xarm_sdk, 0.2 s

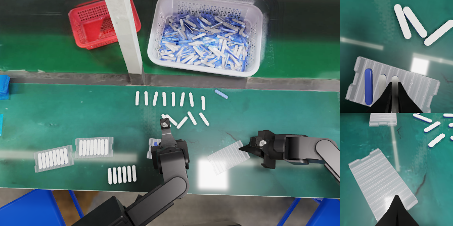R 464 -175 30, 19 72 -67, 97 -25 0, 0. L 495 53 23, 40 4 -92, 7 -100 -1, 7. Camera 354 59 896, 28 -3 -96, -10 -99 0
right.set_servo_cartesian([464.3, -174.8, 30.2, 179.9, -47.7, 75.4])
right.set_gripper_position(0)
left.set_servo_cartesian([494.6, 53.3, 22.9, -179.4, -23.5, 4.0])
left.set_gripper_position(62)

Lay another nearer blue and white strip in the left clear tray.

right.set_servo_cartesian([464.4, -174.9, 30.1, 179.9, -47.7, 75.4])
left.set_servo_cartesian([495.6, 52.6, 23.8, -179.4, -23.4, 4.1])
left.set_gripper_position(174)
